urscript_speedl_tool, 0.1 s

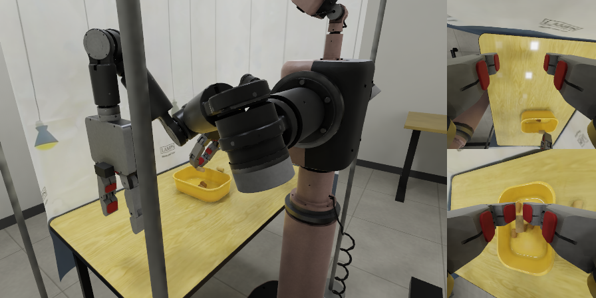R -120 461 1050, -51 86 -2, 54 34 77, 14. L -254 400 574, -1 100 2, -80 -2 60, 105. Camera 561, 0 34 94, 100 0 0

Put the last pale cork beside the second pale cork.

speedl(in_tool([0.003, 0.004, -0.001, -0.08, -0.08, 0.01]), a=5) # right
rq_move(221) # right
speedl(in_tool([0.000, 0.000, 0.000, 0.00, 0.00, 0.00]), a=5) # left
rq_move(0) # left
